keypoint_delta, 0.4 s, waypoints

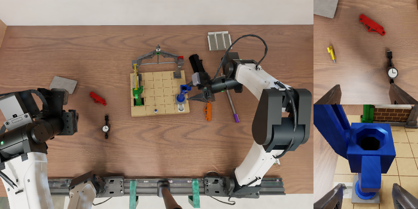R 132 688 291, -86 51 -6, -8 -2 100, 50. L -283 582 162, 0 88 48, 100 0 1, 50. Camera 784, 0 94 33, 100 0 0

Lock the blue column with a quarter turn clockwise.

R476512500500497493499500502 L500500500504500500495500500
